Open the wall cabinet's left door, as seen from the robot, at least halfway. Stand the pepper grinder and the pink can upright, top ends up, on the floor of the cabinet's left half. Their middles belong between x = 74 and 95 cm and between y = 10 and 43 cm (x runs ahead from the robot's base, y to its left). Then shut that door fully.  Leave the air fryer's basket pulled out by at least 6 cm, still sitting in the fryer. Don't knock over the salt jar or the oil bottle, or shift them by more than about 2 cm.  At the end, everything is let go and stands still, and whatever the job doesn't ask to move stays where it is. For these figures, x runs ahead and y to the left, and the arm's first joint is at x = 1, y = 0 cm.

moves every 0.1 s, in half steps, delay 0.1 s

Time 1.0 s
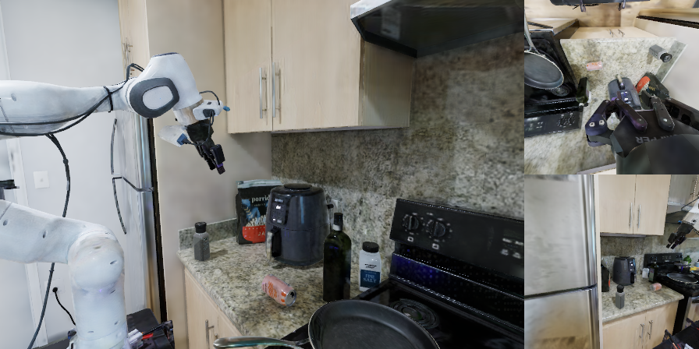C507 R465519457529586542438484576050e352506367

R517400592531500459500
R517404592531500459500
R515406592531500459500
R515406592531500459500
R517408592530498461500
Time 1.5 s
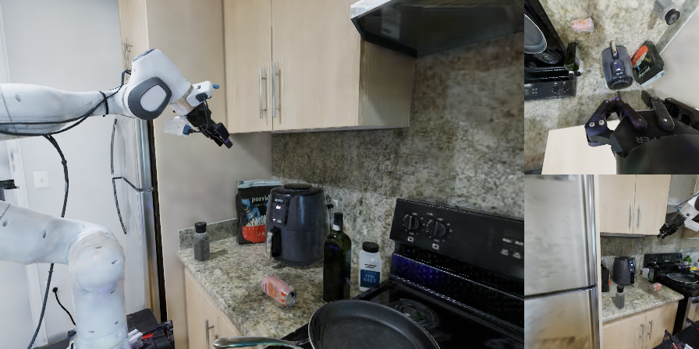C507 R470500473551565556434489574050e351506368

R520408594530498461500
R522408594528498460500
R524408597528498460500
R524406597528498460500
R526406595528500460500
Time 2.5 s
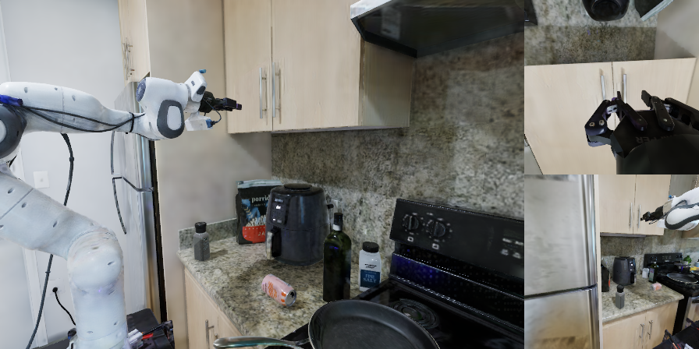C507 R477466506571506570430499571050e359494383

R517468522504500493500
R506474508
R501480504
R501484502
R503488503
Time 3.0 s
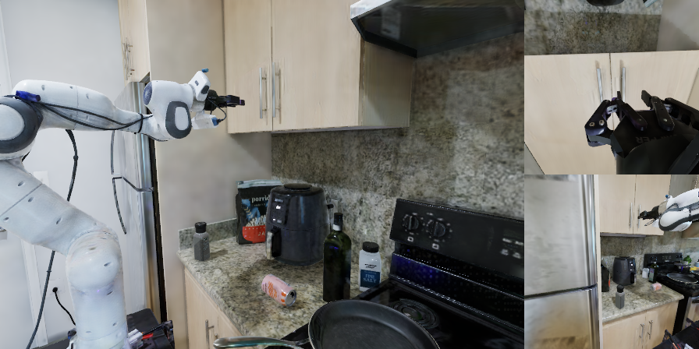C507 R479462509571501570430500571050e362492389

R506494502
R506498502
R504500501
hold
hold
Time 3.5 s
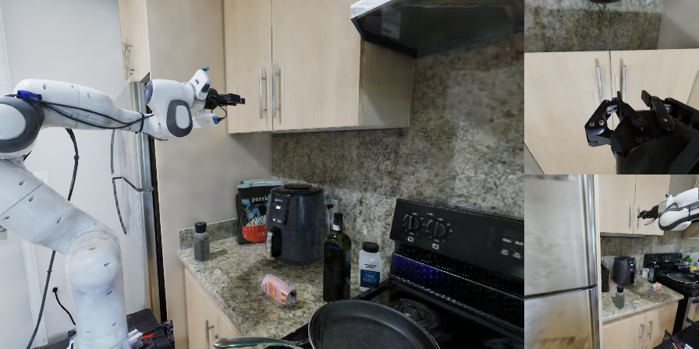C507 R479461510571500570430501571050e363491390

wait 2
R519498520
R542496542
R554496556
R567494570
R571492577
R566490574
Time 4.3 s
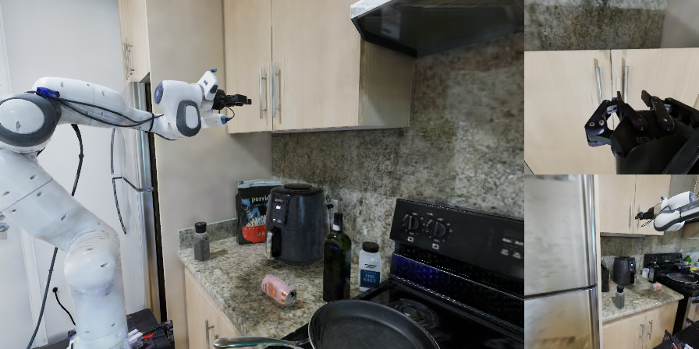C507 R486461516572501570430501572050e368488396

R559490569
R549490560
R539490551
R529490542
R520492533
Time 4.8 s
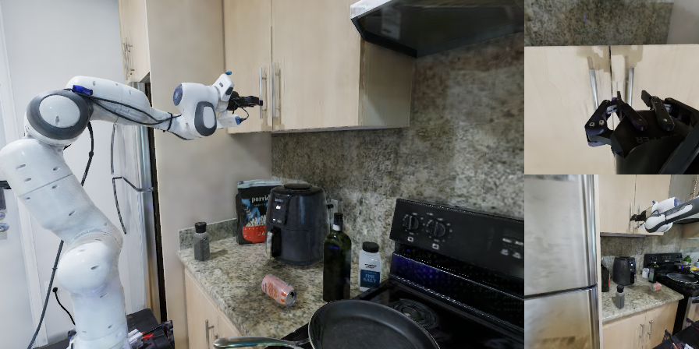C507 R497460526572501570430501572050e378485406

R514492529
R511494526
R510496524
R510498524
R510498522
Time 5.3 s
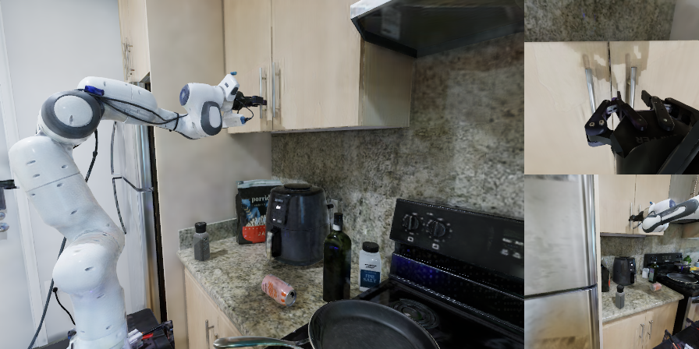C507 R500460530572500570430500572050e382485410

R508498521
R505498518
R500498515
R497498512
R493498508
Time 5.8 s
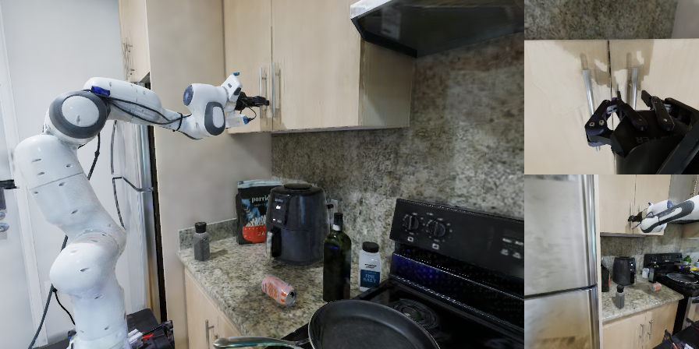C507 R503460532572500570430500572050e384484412

R493498508
R494500507
R497500503
hold
hold
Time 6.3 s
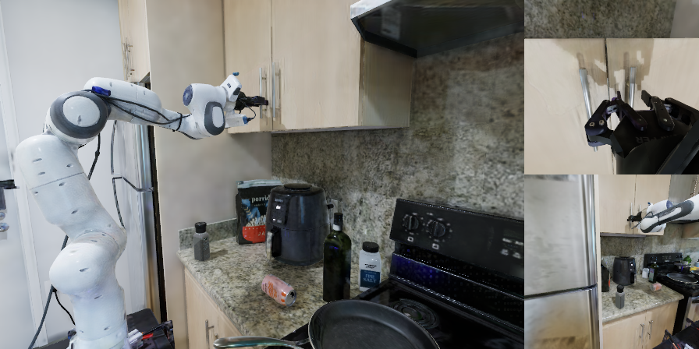C507 R502459533571500570430500571050e384484412

hold
R500500500500498500460
R500500500500498500460
R500500500500498500460
R499502502500498500463
R497502503500498500472
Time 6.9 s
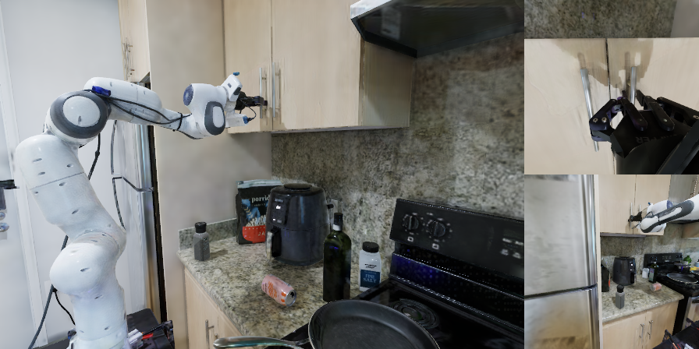C507 R502459532571500570430500571023e385484412

R498500501500498500481
R498500499500500500486
R500500500498500499486
R500500500498500499486
hold
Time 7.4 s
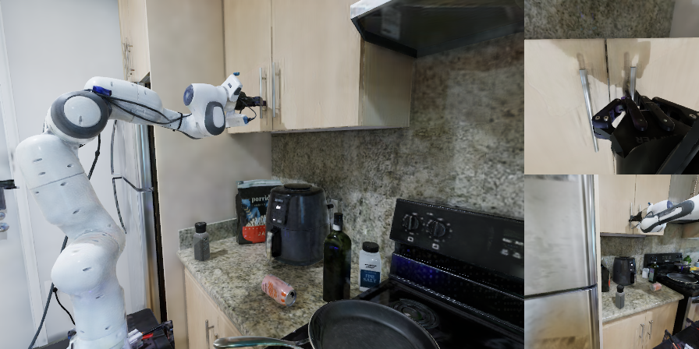C507 R502459533571500571429500571014e385484411

R500500500
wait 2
R484500491498502499490
R466500482498504499490
R440500470500506500490
R415502456500510500490
R396502449500512500490
R382502448502514501490
R375502451502514501490
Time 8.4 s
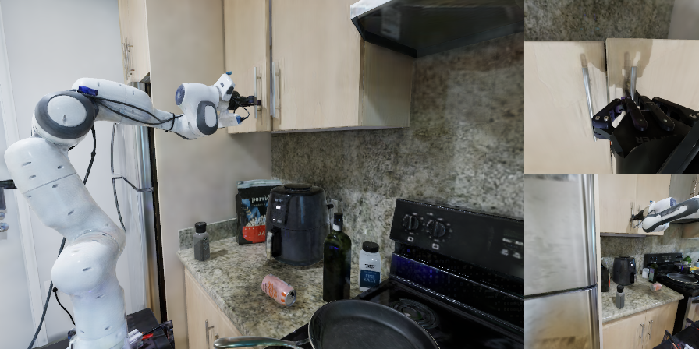C507 R495459529572500569431502572014e377486409

R372502454504514501490
R398502466504512501490
R400502473504512501490
R399502476504514501490
R394502479506514502490
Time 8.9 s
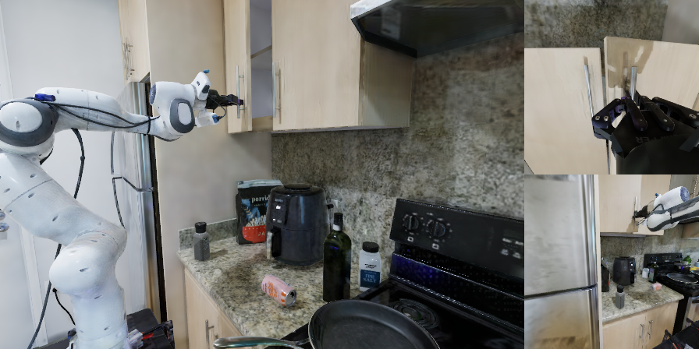C507 R478459522576501565435503576014e357493406

R413502485506512502490
R408502487506512500490
R405502491506512500490
R400502493506514500490
R418502495506512500490
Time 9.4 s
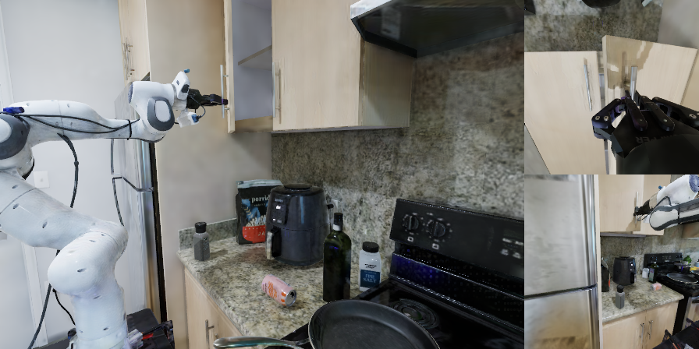C507 R462459520579502561439502579014e342502405

R415502500506514500490
R413502504507514498490
R408502506506516500490
R430502504506514500490
R429502508506514500490
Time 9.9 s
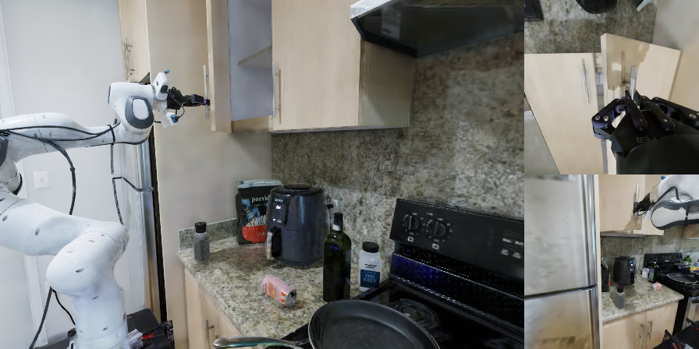C507 R446459520582502558442503582014e331514406

R430502513506516500490
R423502515506518500490
R442502512506516500490
R439502517506516500490
R436504519506518500490
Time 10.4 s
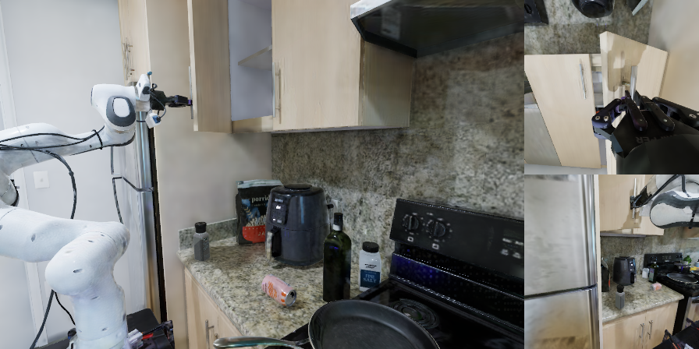C507 R430459523584501554446503584014e325523408

R431504523506518500490
R447504518506516500490
R448504520506516500490
R457504519506516500490
R462504516506516500490
